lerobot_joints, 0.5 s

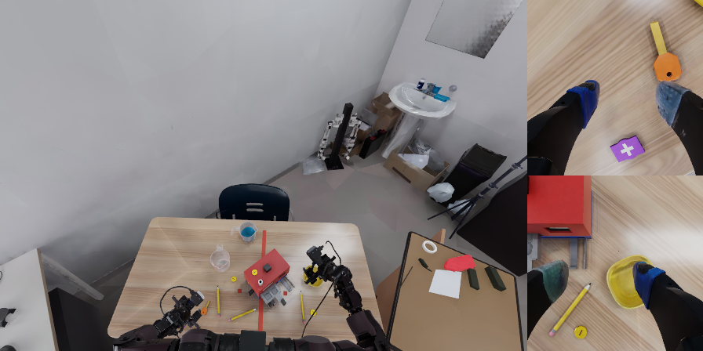R joints 25 59 -26 95 62 24 -44, 350 -198 211, 48 42 -77, 66 -75 1, 51. L joints -2 -74 54 89 -41 0 4, 203 291 55, 48 -14 -86, -61 -77 -21, 45. Camera -66 -15 1238, 67 3 -74, 5 -100 1
{"right_j1.pos": 24.5, "right_j2.pos": 59.1, "right_j3.pos": -26.3, "right_j4.pos": 94.7, "right_j5.pos": 62.2, "right_j6.pos": 23.9, "right_j7.pos": -44.1, "right_grip.pos": 56, "left_j1.pos": -1.8, "left_j2.pos": -74.3, "left_j3.pos": 53.9, "left_j4.pos": 89.2, "left_j5.pos": -40.8, "left_j6.pos": 0.1, "left_j7.pos": 4.0, "left_grip.pos": 49}

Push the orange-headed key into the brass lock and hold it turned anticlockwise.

{"right_j1.pos": 24.5, "right_j2.pos": 59.1, "right_j3.pos": -26.3, "right_j4.pos": 94.7, "right_j5.pos": 62.2, "right_j6.pos": 23.9, "right_j7.pos": -44.1, "right_grip.pos": 56, "left_j1.pos": 10.3, "left_j2.pos": -64.0, "left_j3.pos": 53.5, "left_j4.pos": 77.8, "left_j5.pos": -53.1, "left_j6.pos": 0.6, "left_j7.pos": -29.3, "left_grip.pos": 50}
